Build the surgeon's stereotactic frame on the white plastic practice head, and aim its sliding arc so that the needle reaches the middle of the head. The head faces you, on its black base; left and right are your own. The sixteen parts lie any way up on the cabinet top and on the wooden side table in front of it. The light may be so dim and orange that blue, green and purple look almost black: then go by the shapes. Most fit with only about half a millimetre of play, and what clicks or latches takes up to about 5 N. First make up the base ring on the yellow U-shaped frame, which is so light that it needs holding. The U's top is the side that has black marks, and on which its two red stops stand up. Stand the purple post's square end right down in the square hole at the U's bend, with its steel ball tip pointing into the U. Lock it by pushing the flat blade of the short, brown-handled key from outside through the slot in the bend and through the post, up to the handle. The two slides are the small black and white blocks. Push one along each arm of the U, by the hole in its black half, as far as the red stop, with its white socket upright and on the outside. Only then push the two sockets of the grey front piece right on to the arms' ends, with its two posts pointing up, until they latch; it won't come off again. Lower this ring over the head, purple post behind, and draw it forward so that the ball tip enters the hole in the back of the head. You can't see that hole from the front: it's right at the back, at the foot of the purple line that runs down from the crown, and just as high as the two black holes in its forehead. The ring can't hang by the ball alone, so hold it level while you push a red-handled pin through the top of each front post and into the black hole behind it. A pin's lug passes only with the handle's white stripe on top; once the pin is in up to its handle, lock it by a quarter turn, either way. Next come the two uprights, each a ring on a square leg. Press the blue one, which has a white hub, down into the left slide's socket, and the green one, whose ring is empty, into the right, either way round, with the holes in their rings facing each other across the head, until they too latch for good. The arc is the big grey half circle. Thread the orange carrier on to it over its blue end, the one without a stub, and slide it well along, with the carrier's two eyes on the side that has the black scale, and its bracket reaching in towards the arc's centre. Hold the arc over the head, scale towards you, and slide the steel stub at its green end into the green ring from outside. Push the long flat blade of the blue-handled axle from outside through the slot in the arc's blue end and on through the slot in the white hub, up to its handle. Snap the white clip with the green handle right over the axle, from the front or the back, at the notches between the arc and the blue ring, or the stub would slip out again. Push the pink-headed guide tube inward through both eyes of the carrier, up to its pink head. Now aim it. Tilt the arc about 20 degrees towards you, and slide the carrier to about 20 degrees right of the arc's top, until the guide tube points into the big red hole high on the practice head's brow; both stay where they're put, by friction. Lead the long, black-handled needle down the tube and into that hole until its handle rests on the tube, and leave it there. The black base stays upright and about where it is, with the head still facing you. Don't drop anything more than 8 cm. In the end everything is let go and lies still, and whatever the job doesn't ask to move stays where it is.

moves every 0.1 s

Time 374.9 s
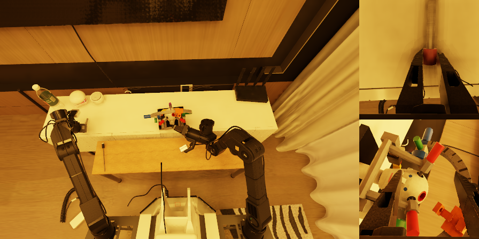C564 R494710341412520544472405487059 L359746358502589545600500495014

L501502499
hold
hold
R508494498500499502500
R517488497501499503500
R529480496502498505500
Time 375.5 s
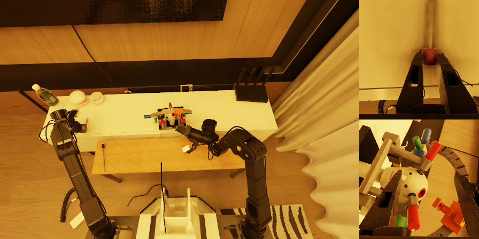C564 R498708340411518541475404487059 L359747358502589545600500495014

R536472495504497507500
R540469497505496507500
R540469499506494507500
R534475506506494505500
R526483510506495503500
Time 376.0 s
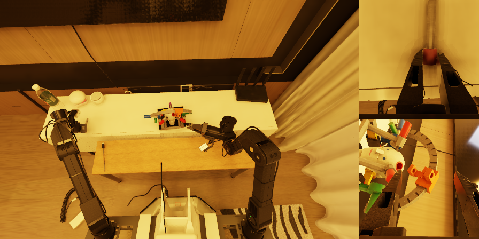C564 R513696338405505530489403479059 L359747358502589545600500495014

R519489511505496502500
R514491510504497502500
R509495507
R506499507501498500500
R504501507501497500500
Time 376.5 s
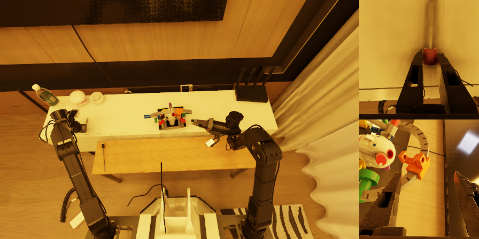C564 R518692341403500525493404473059 L359747358502589545600501495014

R505501509
R504503508501498500500
R504502508
R504502508500498501500
R503502506
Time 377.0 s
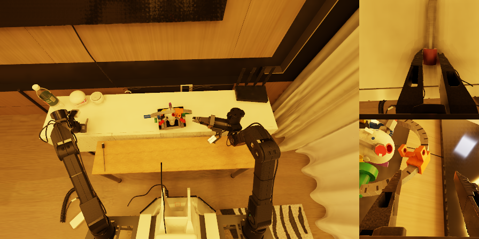C564 R520692344402499522494404471059 L359747359502589545600501495014

R502503504
R501502501
hold
hold
L500493499
L500486499
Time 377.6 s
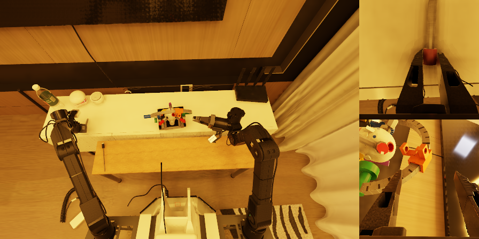C564 R520693345402499521494404471059 L359746358502590544600499496014

L504472502
L506460507
L515458514504498502490
L524464517505498502490
L532473515504499500490
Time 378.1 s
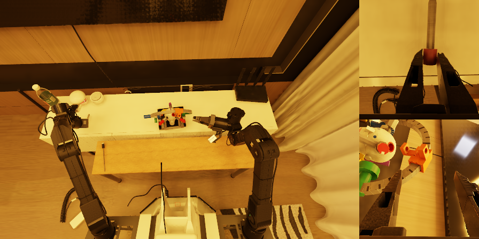C564 R521693345402499521494404471059 L368734361502590544600498499014

L532479511503497499490
L532480510503496499490
L533480510504497499490
L533479510505498499490
L533480509505497499490
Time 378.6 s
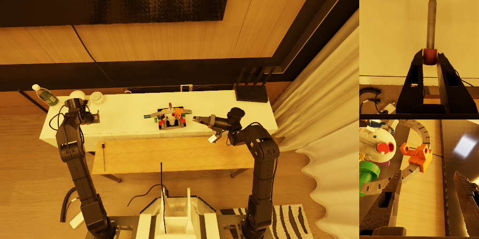C564 R521693345402499521494404471059 L383729363503589546600494505014

L533480508505496499490
L534480507506496498490
L535479506507496497490
L534480505507496497490
L534480504507496496490
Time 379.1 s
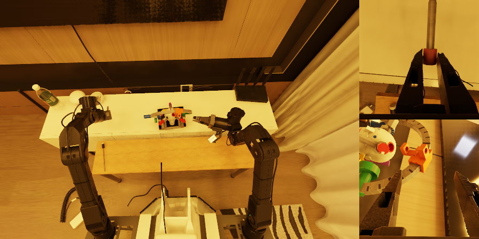C564 R521693345402499521494404471059 L401723365503586551598489514014

L534480503507495496490
L534479503507495496490
L535478502507495494490
L534478501508495493490
L533478500508494493490
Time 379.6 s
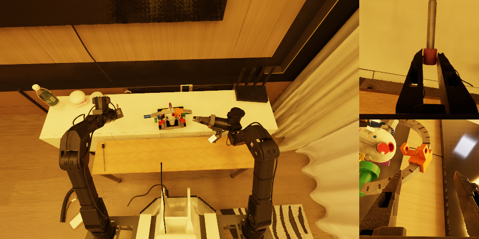C564 R521693345402499521494404471059 L420716365505581559594476524014

L533478499508494492490
L533478498508494491490
L531478498508494491490
L531478497508494490490
L532477497508493489490
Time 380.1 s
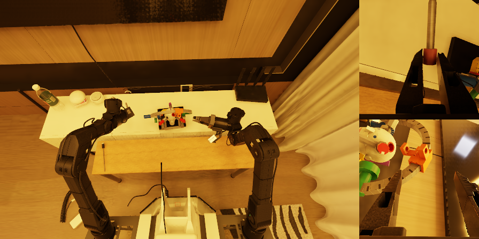C564 R521693345402499521494404471059 L437709363510573567586459532014

L526480497507494491490
L526479497507494489490
L528478497507493487490
L522480498506496490490
L522480498506495489490
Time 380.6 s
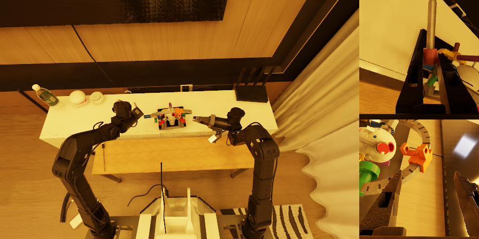C564 R521693345402499521494404471059 L450703360516566574573442536014

L525478497506492486490
L520482498505496490490
L519482498505495489490
L522479498506492485490
L530477495506493482490
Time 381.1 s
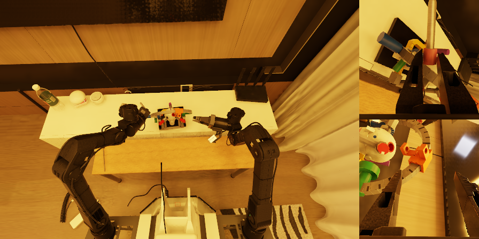C564 R521693345402499521494404471059 L461697358520558579556427540014

L529478495505493482490
L528479495504493482490
L528480494503493482490
L528482493503494482490
L528483493503494481490
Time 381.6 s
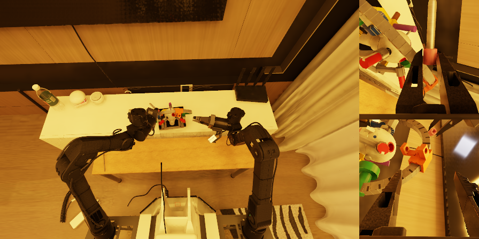C564 R521693345402499521494404471059 L477688354527546585522412541014

L527484493502494481490
L527484493501494482490
L522485494500495484490
L518487495501496486490
L514486498501496488490
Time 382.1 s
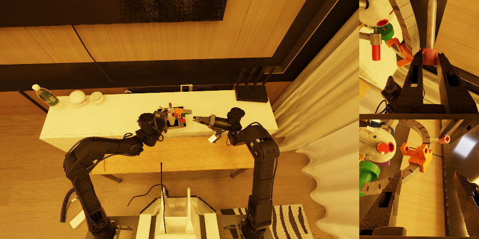C564 R521693345402499521494404471059 L489684349531540586496410543014

L514487497501496488490
L514488497501496488490
L513488497500496487490
L513490497500496488490
L513489497500496488490
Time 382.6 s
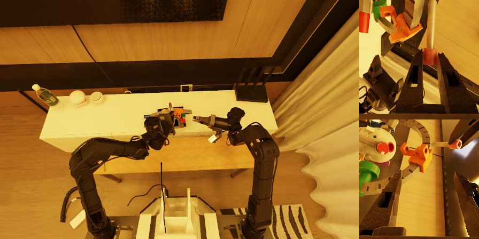C564 R521693345402499521494404471059 L497681346534534587475414544014

L513489497500496488490
L512489497500496488490
L512489497500496487490
L512490496499496487490
L512492496499497488490
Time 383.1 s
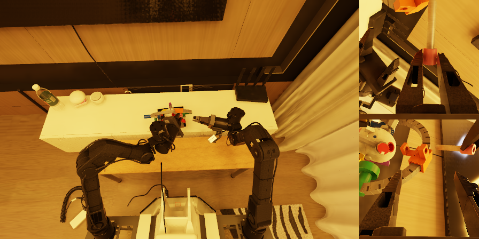C564 R521693345402499521494404471059 L505679342537530588456422545014

L512492497500497488490
L511493498499496487490
L510495498499496488490
L505494501500497493490
L502497503500498493490
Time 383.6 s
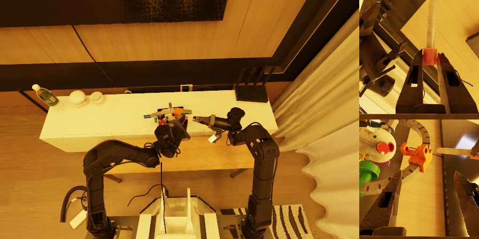C564 R521693345402499521494404471059 L510678339538527588443431545014

L500499505500497492490
L500502505500497493490
L500503504500498495490
L497503506500498497490
L494502509
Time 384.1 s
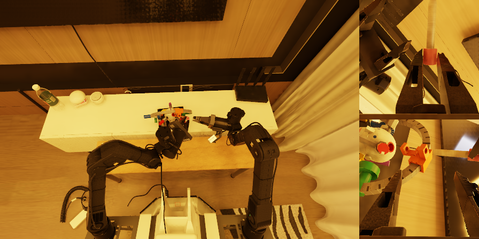C564 R521693345402499521494404471059 L511680339539525589437437545014

L494501509
L495499507
L496497505
L496496505
L497496505
L497497504
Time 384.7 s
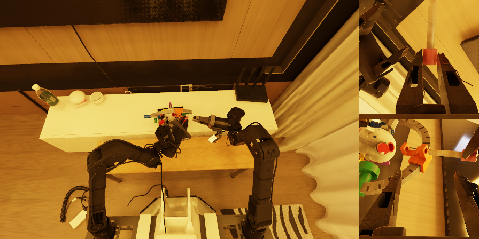C564 R521693345402499521494404471059 L511681340538525589437437545014

L498497502
L499498501
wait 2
L497500502
L495501503499498500490
L496501503
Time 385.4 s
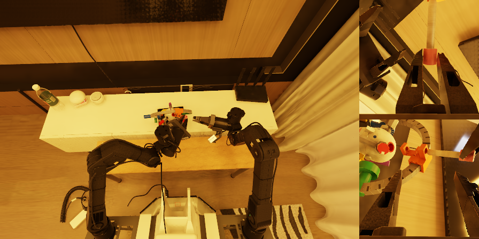C564 R521693345402499521494404471059 L510681341537525589436437544014

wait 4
L499500500
L499501500
hold
L499502500
L499503500
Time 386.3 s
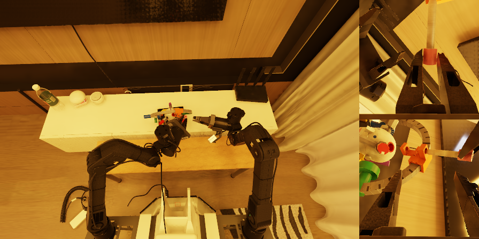C564 R521693345402499521494404471059 L509681342536525590435437544014

L499504501
L499505501
L499506501
L499507501
L498508501
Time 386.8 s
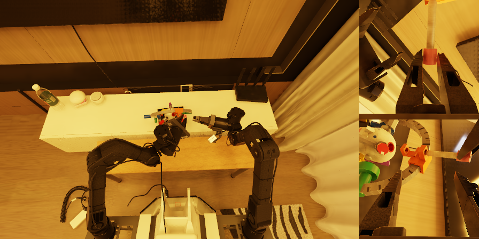C564 R521693345402499521494404471059 L509681342537524590435438543014

L498507501
L498507500
L498506500
L498506500
L499507500
L499507500
L498506500
L498505500
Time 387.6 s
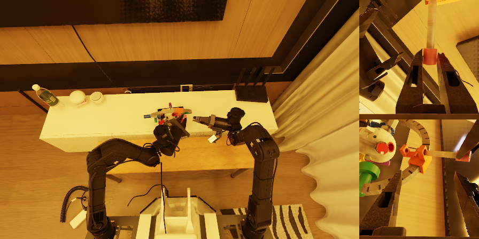C564 R521693345402499521494404471059 L509682342538523590435438544014

L499505501
L499505501
L499504501
L499504501
L499504501
L499504501
L499504501
L499504501
L499504500
L499504501
L499504501
L499504500
L500501499
L501499498
L502497496
L503495496
L504492495
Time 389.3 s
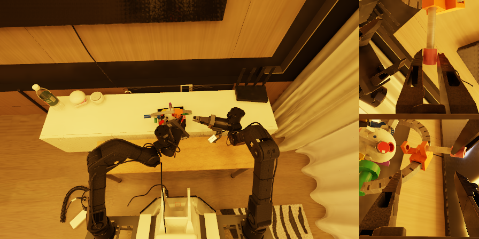C564 R521693345402499521494404471059 L508684342534527590436437543014

L509484493502502497490
L507486495502502497490
L506488497502503496490
L506488497502503495490
L507487496502503495490
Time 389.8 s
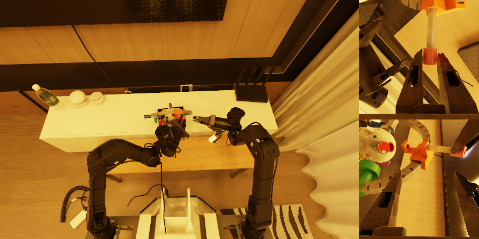C564 R521693345402499521494404471059 L508684342533528590436436543014

L507486496502503496490
L507486496502503496490
L507486496502503496490
L507486496502503496490
L505489497502502496490
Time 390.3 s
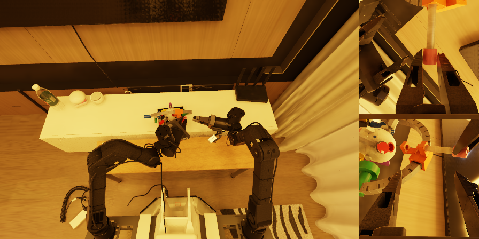C564 R521693345402499521494404471059 L509683341535527590437436544014

L503491499502501497490
L501495500
L500497500
L500498500
hold
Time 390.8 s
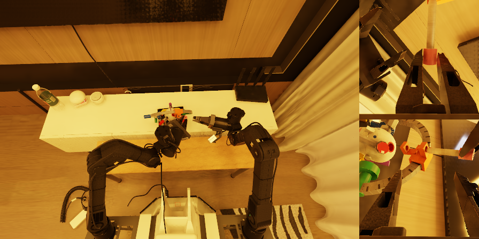C564 R521693345402499521494404471059 L509681341536525590436437544014

hold
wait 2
L499502500
L498503500501500499490
L497504500501499498490
L497507499
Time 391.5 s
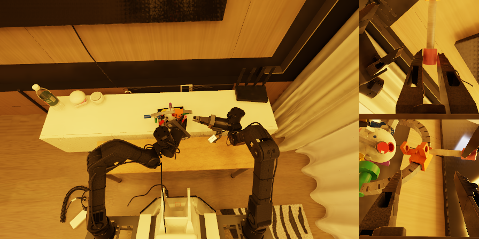C564 R521693345402499521494404471059 L509680341537522590433439542014

L498507500
L499505500
L500504500
L500504500
L500504500
L500504500
L500503500
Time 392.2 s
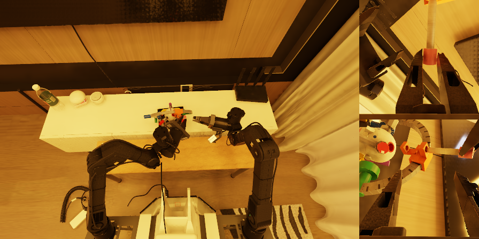C564 R521693345402499521494404471059 L508681341536522590433438542014

L501502499
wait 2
L500500499
L499499499
L498500499501500499490
L498500499
L498500500
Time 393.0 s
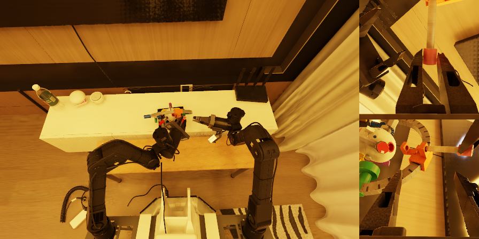C564 R521693345402499521494404471059 L508682340537522590433439542014

L499502501
L498502502
L498503503
L498503503
L497503503
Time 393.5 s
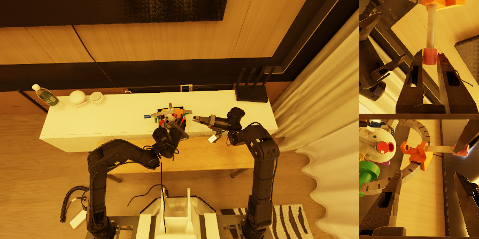C564 R521693345402499521494404471059 L508683341537522590433438542014

L498501502
L499500501
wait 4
L497505504
L494510507499499500490
L493513508
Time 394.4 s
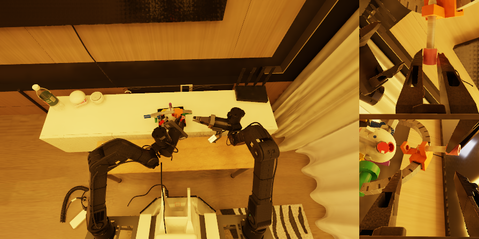C564 R521693345402499521494404471059 L506686343536522591433439542014

L494512507
L495512507
L495511506
L497508504
L497506503
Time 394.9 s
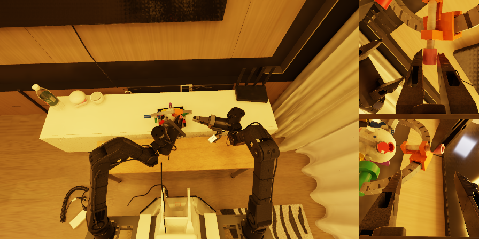C564 R521693345402499521494404471059 L504690346536522591433439542014

L497506503
L497507503
L497506503
L498506503
L498504502
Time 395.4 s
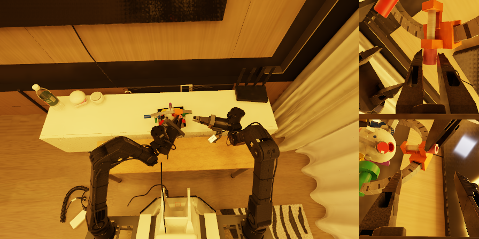C564 R521693345402499521494404471059 L503692347536522590433439542014

L499503501
L500501500
L500500500500500500490
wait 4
L500500500500500500514
L500500500500500500513
L500500500500500500510
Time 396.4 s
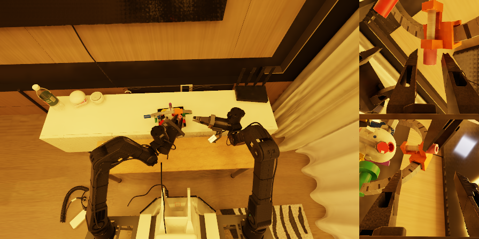C564 R521693345402499521494404471059 L503692347537522590433439542025

hold
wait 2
L498498493
L495497486
L491494475
L487488469
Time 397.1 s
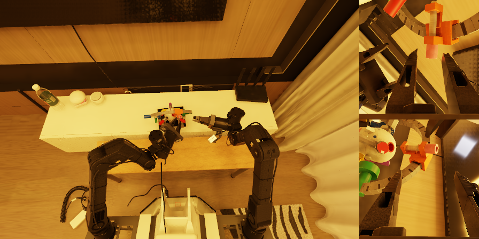C564 R521693345402499521494404471059 L501692341536523591432439542026

L482492474502502508491
L477499482503503515491
L476504495503503517495
L478507504502503518500
L478509510501502518500
